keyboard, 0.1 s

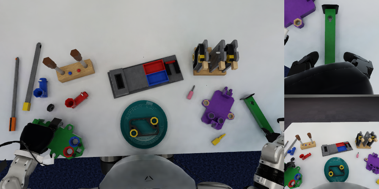R 476 646 18, -18 92 35, 88 -1 48, 57, tips -15 48 126, -17 115 124, -48 41 56. L -308 653 -20, -4 100 2, 45 1 89, 79, tips 16 33 125, 16 125 133, 47 35 55. Camera 692, 1 98 20, 100 -1 0

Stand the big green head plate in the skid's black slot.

R> x3 L> d5 r10 w7 k1 q2 l3 x14
